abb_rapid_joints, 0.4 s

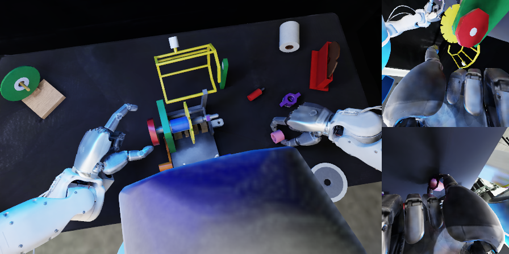R joints 61 -76 -8 98 -108 -12 18, 320 -259 19, -12 32 -94, -93 -36 0, 31, tips -48 -74 201, -46 -117 202, -26 -75 100, -5 -78 94, 13 -85 83. L joints 83 -75 -40 119 -60 -57 26, 343 136 193, 31 -89 -35, 94 24 23, 88, tips -57 49 198, -58 152 198, -25 76 99, -4 78 94, 15 84 84. Camera 175 37 814, 25 -3 -97, -13 -99 0
T_ROB_R: MoveAbsJ [60.8,-76.2,-8.4,97.7,-107.8,-11.7,18.0], vmax, fine, tool0;
T_ROB_R: g_MoveTo 30.8;
T_ROB_R: Set_thumb [-48.0,-74.4,201.3];
T_ROB_R: Set_index [-46.3,-116.6,201.6];
T_ROB_R: Set_middle [-25.7,-75.4,100.1];
T_ROB_R: Set_ring [-4.7,-78.0,93.7];
T_ROB_R: Set_little [13.4,-84.8,83.3];
T_ROB_L: MoveAbsJ [83.3,-75.4,-40.4,118.9,-59.8,-57.2,26.1], vmax, fine, tool0;
T_ROB_L: g_MoveTo 87.8;
T_ROB_L: Set_thumb [-56.5,48.5,198.1];
T_ROB_L: Set_index [-58.3,151.7,198.2];
T_ROB_L: Set_middle [-24.6,76.4,99.2];
T_ROB_L: Set_ring [-4.3,78.5,94.1];
T_ROB_L: Set_little [14.8,84.1,84.0];

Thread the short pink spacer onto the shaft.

T_ROB_R: g_MoveTo 0.0;
T_ROB_R: Set_index [-46.2,-116.6,201.6];
T_ROB_L: MoveAbsJ [37.6,-69.8,-2.3,110.5,-32.7,-46.7,39.5], vmax, fine, tool0;
T_ROB_L: g_MoveTo 92.0;
T_ROB_L: Set_thumb [-56.9,47.6,197.9];
T_ROB_L: Set_index [-58.9,152.9,197.9];
